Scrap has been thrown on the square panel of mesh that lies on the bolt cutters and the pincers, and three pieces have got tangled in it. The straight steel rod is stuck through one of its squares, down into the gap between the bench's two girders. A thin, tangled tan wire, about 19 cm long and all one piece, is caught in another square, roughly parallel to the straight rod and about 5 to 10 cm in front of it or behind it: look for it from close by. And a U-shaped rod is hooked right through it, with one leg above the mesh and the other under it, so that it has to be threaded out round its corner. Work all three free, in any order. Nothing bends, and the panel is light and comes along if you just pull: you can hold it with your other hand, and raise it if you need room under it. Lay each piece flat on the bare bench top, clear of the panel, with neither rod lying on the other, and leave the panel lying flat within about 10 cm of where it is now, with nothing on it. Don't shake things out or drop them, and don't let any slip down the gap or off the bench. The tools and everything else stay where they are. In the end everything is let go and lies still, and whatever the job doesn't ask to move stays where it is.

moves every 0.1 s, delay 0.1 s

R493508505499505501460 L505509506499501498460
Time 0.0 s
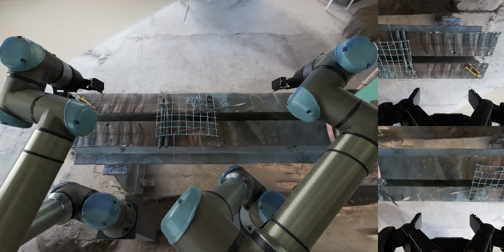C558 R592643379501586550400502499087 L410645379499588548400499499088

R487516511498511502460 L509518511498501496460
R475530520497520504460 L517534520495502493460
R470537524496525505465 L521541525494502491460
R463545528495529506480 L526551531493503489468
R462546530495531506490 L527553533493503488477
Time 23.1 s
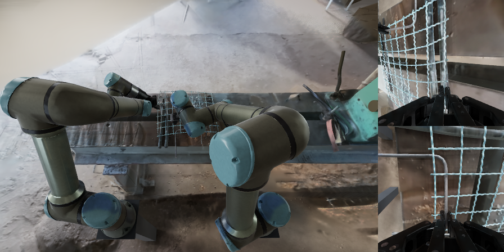C558 R512737395522596516493485599006 L458736429558580512419558503004

R499499501 L500497500500500501496
R499497501500500498494 L501494500500500502496
R497494502 L501486500500500505496
R497491501 L502481500499500507496
R497489501500501499494 L503477501499500508496
R498486500 L504476501499500508496
R501485500502502498494 L504476501500500508496
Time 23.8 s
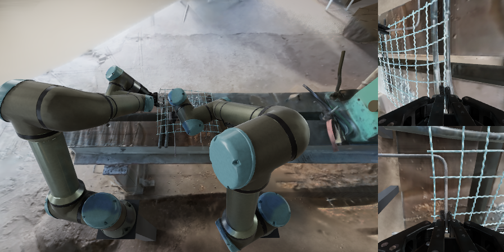C558 R511734395525596516493485599006 L459729429551585510414551503004

R504484500503502498494 L504477501499500508496
R508486500505503497494 L503483501499500506496
R510487499505503496494 L503488501500500504496
R512490498507503496494 L502494500
R513490498509503496494 L501496500
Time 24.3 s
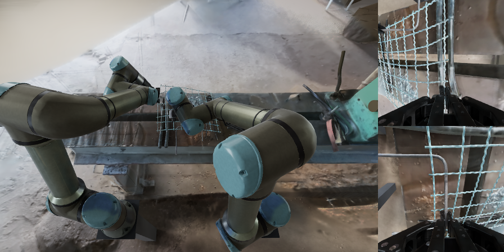C558 R514728395529593521496480598006 L460722430542590509409542502004

R514492498510503497494
R514492498510503498494
R513493498510503500494
R512492498510503500494
R511492500510504501494
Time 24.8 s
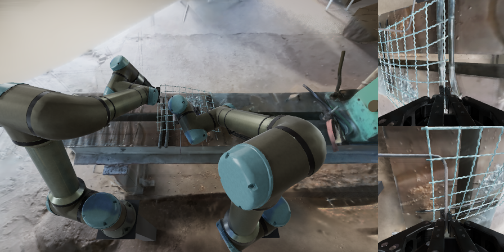C558 R520725394533588533500465594006 L460721430542590510409542502004

R510491502510504501494
R508490505510504502494
R508489508510504502494
R508487513509505502494
R509486515508505503494
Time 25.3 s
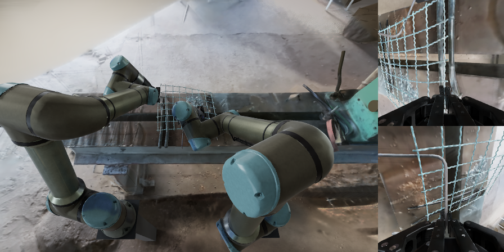C558 R524721396533583544507451587006 L460721430542590510409542502004

R509485518507505503494
R509484518506504503494
R508484518505504502494
R509484518504504502494
R508484518504504503494
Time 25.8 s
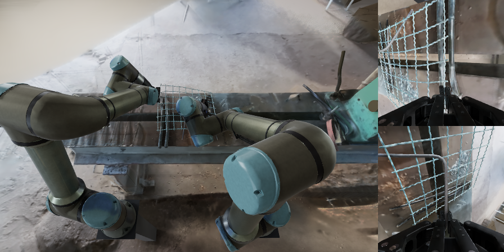C558 R527714404533580549515444582006 L460721430542590510409542502004

R509483518503504503494
R508483518502504503494
R508483517502503502494
R508483517502503503494
R508483516502503503494
